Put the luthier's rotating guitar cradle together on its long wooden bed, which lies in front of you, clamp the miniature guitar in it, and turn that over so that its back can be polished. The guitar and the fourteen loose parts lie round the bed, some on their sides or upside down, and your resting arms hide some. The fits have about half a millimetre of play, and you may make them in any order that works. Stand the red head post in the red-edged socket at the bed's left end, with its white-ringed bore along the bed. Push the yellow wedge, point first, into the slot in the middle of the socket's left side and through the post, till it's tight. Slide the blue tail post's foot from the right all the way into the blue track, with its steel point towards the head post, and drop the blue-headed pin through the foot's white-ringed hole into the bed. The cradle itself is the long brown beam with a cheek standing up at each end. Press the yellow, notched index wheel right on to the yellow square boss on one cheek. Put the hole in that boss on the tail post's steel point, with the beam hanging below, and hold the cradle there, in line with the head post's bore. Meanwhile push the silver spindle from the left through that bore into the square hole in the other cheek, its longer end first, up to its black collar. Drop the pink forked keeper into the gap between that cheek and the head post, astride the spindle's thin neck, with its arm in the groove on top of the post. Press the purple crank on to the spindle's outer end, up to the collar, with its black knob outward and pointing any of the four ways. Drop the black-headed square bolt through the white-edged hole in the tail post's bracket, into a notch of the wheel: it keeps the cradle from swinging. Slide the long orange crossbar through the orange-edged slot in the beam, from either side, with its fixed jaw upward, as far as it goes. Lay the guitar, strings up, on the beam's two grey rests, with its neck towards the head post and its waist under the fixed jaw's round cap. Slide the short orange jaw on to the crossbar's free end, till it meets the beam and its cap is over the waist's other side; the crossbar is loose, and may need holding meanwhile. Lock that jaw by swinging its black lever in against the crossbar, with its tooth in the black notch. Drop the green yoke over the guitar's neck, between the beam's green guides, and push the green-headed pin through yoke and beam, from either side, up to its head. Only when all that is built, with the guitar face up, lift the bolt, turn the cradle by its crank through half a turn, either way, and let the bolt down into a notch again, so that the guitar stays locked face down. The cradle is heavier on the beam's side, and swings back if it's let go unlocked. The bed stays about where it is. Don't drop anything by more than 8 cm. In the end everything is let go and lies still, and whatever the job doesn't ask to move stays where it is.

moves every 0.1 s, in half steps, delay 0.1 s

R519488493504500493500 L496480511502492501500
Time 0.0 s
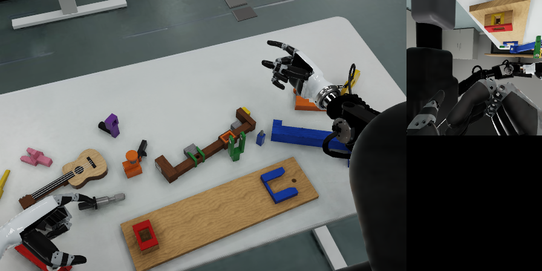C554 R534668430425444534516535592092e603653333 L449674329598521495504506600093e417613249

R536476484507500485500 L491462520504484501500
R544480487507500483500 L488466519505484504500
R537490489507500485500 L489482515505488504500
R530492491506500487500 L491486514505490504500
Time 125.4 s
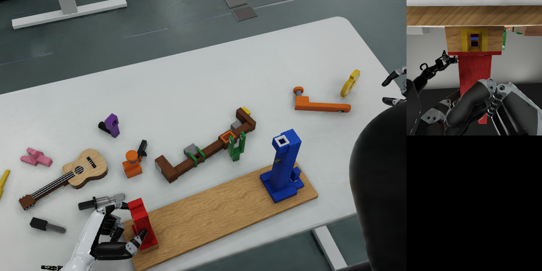C554 R588661396402505519517480596027e654618308 L469688340591490541459500591037e425641242

L499504497
L499504497
L499504497
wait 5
L500502500498500499524
L500502500498500499524
L500504500499500502518
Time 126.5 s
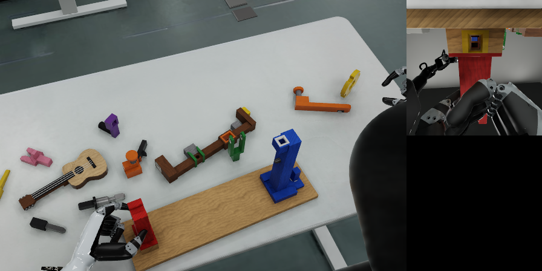C554 R588661396402505519517480596027e654618308 L469688340591490541459501591042e425642241

L499496502502500501505
L499496502
hold
hold
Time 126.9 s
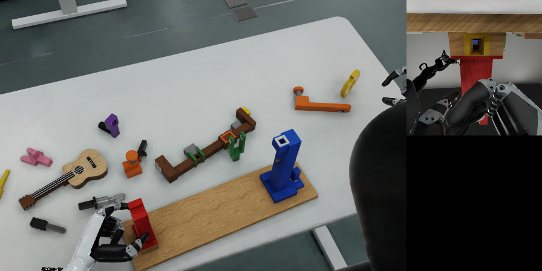C554 R588661396402505519517480596027e654618308 L469689340591490541459501591050e425642241

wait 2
L488498498497498501500
L477500495497496503500
L471500491495496503500
L471500491495496503500
L483502493
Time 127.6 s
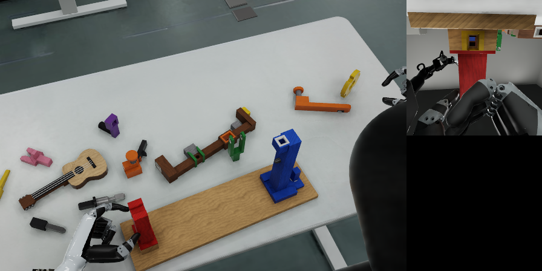C554 R588661396402505519517480596027e654618308 L464688339590492543457502590050e424639240

L484506497494494505500
L477506501492490506500
L472506502492490506500
L472506502490490505500
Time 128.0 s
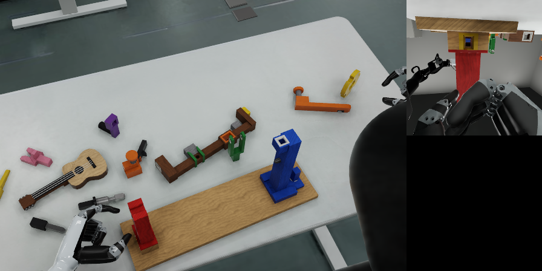C554 R588661396402505519517480596027e654618308 L459689339588497548452505588050e423637239

L474506502490490505500
L473506504492490506500
L475508507492490506500
L474506509491490508500
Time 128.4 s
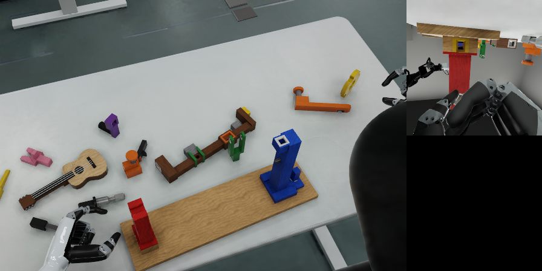C554 R588661396402505519517480596027e654618308 L454691340584504555445509583050e422635239

L476504509491490508500
L476504509492490506500
L486502506497494503500
L484502505497496503500
